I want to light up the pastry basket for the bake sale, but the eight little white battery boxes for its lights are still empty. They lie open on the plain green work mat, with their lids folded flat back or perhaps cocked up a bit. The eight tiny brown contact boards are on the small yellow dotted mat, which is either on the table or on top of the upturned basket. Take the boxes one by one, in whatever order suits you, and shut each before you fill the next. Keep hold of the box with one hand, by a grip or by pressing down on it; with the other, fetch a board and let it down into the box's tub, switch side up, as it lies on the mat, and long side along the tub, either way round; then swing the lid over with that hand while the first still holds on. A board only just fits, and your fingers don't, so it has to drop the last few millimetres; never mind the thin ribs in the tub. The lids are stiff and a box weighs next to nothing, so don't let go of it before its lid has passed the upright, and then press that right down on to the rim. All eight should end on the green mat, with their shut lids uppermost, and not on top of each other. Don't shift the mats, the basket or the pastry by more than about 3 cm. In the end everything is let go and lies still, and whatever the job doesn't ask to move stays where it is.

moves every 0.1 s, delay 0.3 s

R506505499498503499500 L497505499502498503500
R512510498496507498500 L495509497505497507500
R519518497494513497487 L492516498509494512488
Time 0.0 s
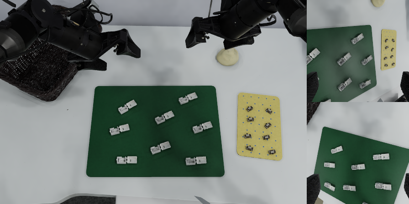C560 R528656375458589516589537527100 L479659367561577519579440490100

R523521498493518497487 L494517498514494514488
R525522499493520496481 L495519499517495515481
R525520500494521496486 L495520501519497514486
R525520500495521496481 L496519502520499513481
R525520500495521496486 L496518502520502512486
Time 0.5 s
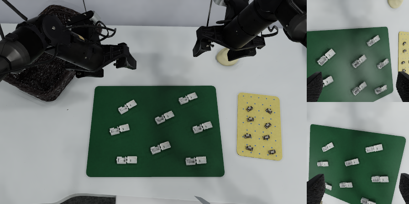C560 R533665373463592512593535512085 L477666366548583528588453490085

R524521500495521496481 L497517503521505510481
R524521500495520496486 L498517503521508509487
R524522500496520495480 L500516502520512508481
R524523500496520495486 L501516502520514508486
R524525500495520495481 L502518502519516507481
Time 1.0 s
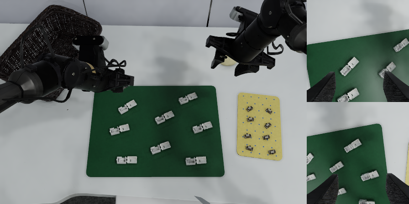C560 R542676371473596510594529482053 L474679364532582547594475478054

R524526500495520495486 L503521501517518507487
R524528499495520495493 L503522500515519505493
R524529499495519495500 L502522500514520504500
R524529499495519495500 L502522499512520502500
R524529499495519495500 L503522498510520500500
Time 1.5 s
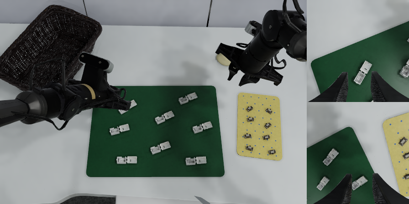C560 R550684370481598509588521458024 L472687364533574558591492458027

R523529498496518495500 L503522498509520498500
R522528499496517495500 L504521498508520496500
R516519500498512496500 L504513498505515496500
R514517500498511496500 L504510497504512495500
R513516500499510497500 L504509497503511494500
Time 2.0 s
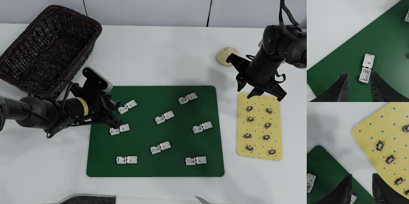C560 R559698368491600503574509434024 L471700363548567557574504433026

R513516500499510497500 L504509497503510494500
R512514500499508497500 L503507498503509494500
R510511500499506498500 L504505499502507495500
R509510500499505498500 L504503500502505495500
R508509500498504498500 L504502501502504496500
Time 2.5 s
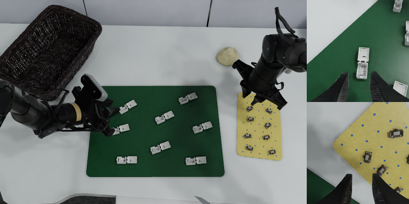C560 R564704367495600501565504424024 L471706363559563551564502423026

R507509500498504498500 L504500503503504496500
R507509500499504499500 L503500504503504496500
R507507501500503499500 L503499504502503496500
R506504501 L504497504502502497500
R504502501 L504495504502502497500
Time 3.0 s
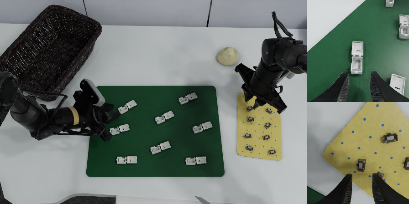C560 R566709366498600499560500420024 L471710361565560546559499419026

R503501500 L504495504502501498500
R503501500 L504495504502501498500
R503501500 L504495503502501498500
R503501500 L502496503
R502501500 L501497502
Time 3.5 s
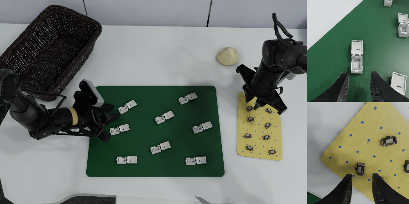C560 R567710366498600499559500419024 L470711361567559545557498418026

hold
hold
hold
R500508502500502500500 L503505503
R501516503500504500500 L506509505
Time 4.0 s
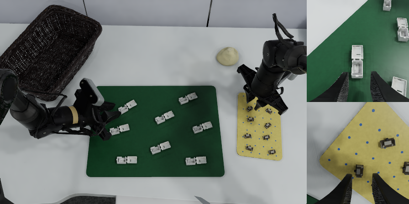C560 R568710366499600499558500419024 L471709362568557546556499417026

R501519503500505500500 L506511506
R501517503500504499500 L506510506
R500512503501503499500 L505508505
R500508503 L504505504
R499504502 L503503502
R499502501 L502501501
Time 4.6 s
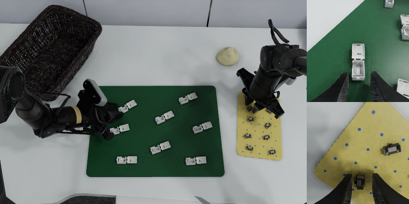C560 R568716367499600499554499416024 L473713364569557545556498417026

R499502501
R499502501
R499502500
R499502500
hold
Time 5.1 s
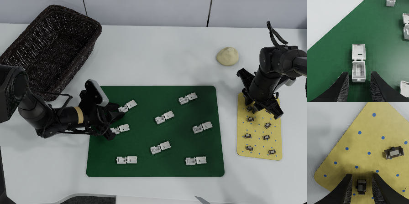C560 R568717368500600500553500415024 L474714364569557545556498417026

hold
R500502499499500500484
R500501500500500500484
R500497498499500500493 L500500500501500500485
R500493497 L500500500501500500485
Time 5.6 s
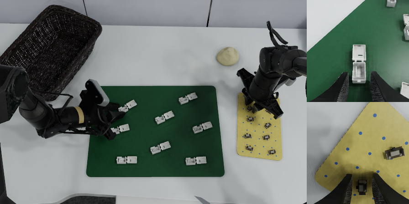C560 R568717368500600500553500415019 L474714364568557546556498417026

R489489497 L503499500500500500492
R478485498500500501500 L507498499
R467483498 L510498499
R462481501500499501500 L511498501
R459479503 L512498502500498501506
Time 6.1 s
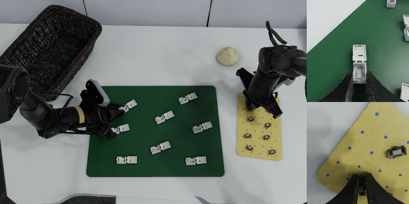C560 R567717368500600500553500415009 L474714364569556546556499417015

R459479503 L513498503
R459482501500500501500 L514498503
R460484499 L514497504
R460486499498500500500 L514498504
R459486499 L514498503
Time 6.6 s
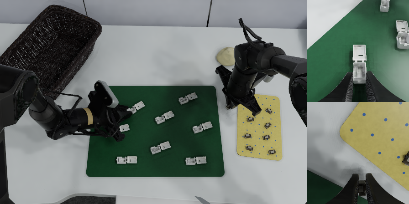C560 R553713368500600499554500416009 L479714363569557546556499417015

R459486499 L514499503
R459486498 L514499502
R460486498 L513500502
R460486498 L512502502
R460486498 L510503502
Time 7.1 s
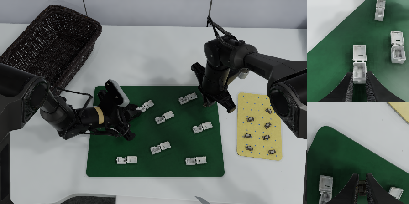C560 R535710368500600498555498416009 L487713364568556546556500417015

R460486498500499501500 L509504502
R460486498 L505503502
R460486497 L502503502
R460487497501500501500 L499502501
R463488497 L499502501
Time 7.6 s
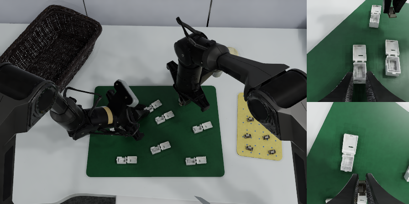C560 R520709368500600498555498416009 L492714364568556546556500417015

R472488497
R478490498501500501500
R482490498
R483491499
R486491499501500501500
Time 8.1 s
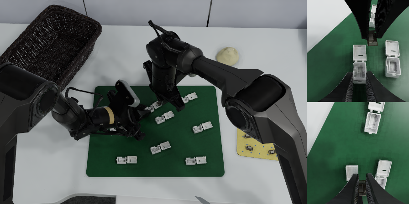C560 R504707367499600499556499417009 L492714364568557547556500417015

R491493498
R495496498
R496497498500500500500
R496498499
R496499498
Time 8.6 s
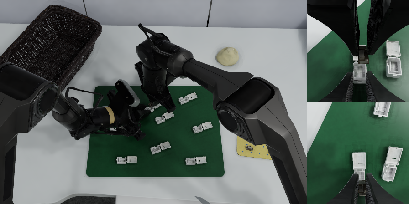C560 R499708367499600499555500417009 L492714364568557547557500418015

R495497500
R495494500
R497493500
R497492500
R498492500
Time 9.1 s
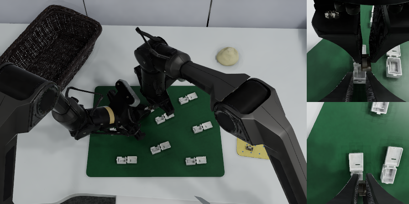C560 R498711366500600498555498417009 L492714364568557547557500418015

R498492500
R498492500
R498493501
R498493502
R499494502
R499495501
R499496501
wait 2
